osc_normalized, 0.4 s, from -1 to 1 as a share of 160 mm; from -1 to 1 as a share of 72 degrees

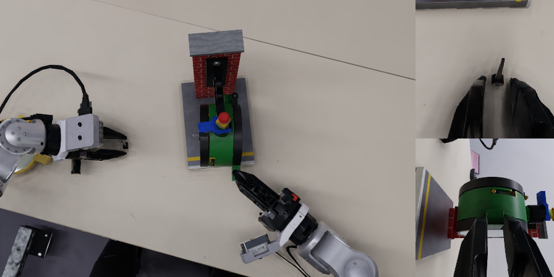R 247 -59 96, 50 87 3, -1 -2 100, 14. L 277 146 11, 18 -80 -58, -97 -22 0, 22. Camera 142 -30 848, 20 4 -98, 18 -98 0

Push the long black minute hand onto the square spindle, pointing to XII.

[0.000, 0.000, 0.000, 0.000, 0.000, 0.000, 1.00, 0.000, 0.000, 0.000, 0.000, 0.000, 0.000, 1.00]
